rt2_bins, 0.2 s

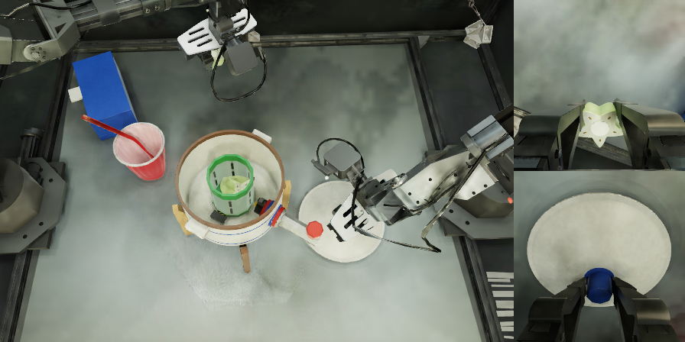R -50 -187 46, 26 22 -94, -63 78 0, 25. L 270 56 112, 4 8 -100, -53 85 5, 27. Camera -317 -14 778, 44 -1 -90, -3 -100 0

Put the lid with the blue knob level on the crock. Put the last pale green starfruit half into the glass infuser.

0 128 128 128 128 128 128 255 104 126 156 133 122 113 255
